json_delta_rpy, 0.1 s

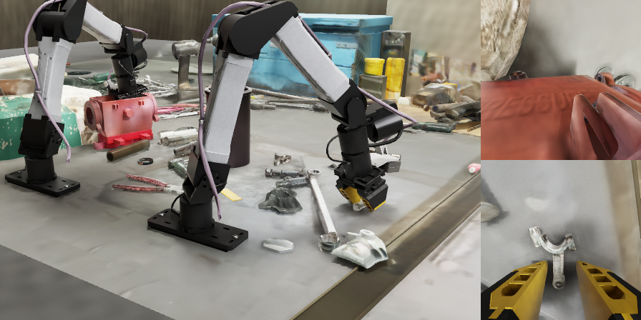R 287 -468 13, 28 -14 -95, -42 -91 1, 39. L 401 308 80, 20 2 -98, 93 -32 18, 16. Camera -676 -740 438, 81 49 -32, 52 -85 1

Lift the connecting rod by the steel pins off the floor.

{"right": {"position": {"x": -0.5, "y": -0.4, "z": 0.0}, "rotation": {"roll": 0.0, "pitch": 0.1, "yaw": -0.1}, "grip": 0.37}, "left": {"position": {"x": -0.4, "y": 2.3, "z": 0.1}, "rotation": {"roll": 0.0, "pitch": 0.0, "yaw": 0.4}, "grip": 0.00}}
